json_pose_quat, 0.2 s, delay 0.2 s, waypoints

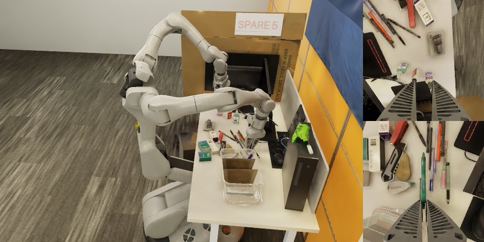R 302 -60 71, -12 9 -99, 99 5 -11, 9. L 252 319 195, 18 29 -94, -86 52 -1, 37. Base. Camera -363 -1379 1245, 17 81 -56, 98 -20 0
{"right": {"position": [0.302, -0.060, 0.071], "rotation": [0.073, -0.688, -0.722, 0.008], "gripper": 0.009}, "left": {"position": [0.252, 0.319, 0.195], "rotation": [0.153, -0.484, 0.858, 0.083], "gripper": 0.037}, "base": [0.000, 0.000, 0.000]}

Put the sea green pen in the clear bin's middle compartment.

{"right": {"position": [0.286, -0.076, 0.143], "rotation": [0.027, -0.617, -0.786, 0.012], "gripper": 0.000}, "left": {"rotation": [0.156, -0.483, 0.857, 0.086], "gripper": 0.038}}
